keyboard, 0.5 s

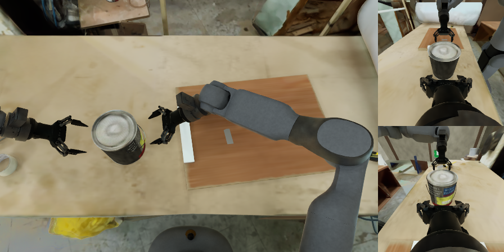R -143 779 334, -78 61 -11, -13 1 99, 102. L -367 780 302, 70 71 9, 14 -1 -99, 102. Camera 912, 1 91 42, 100 -1 0

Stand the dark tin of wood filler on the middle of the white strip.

R> a16 s2 x1 L> d16 w3
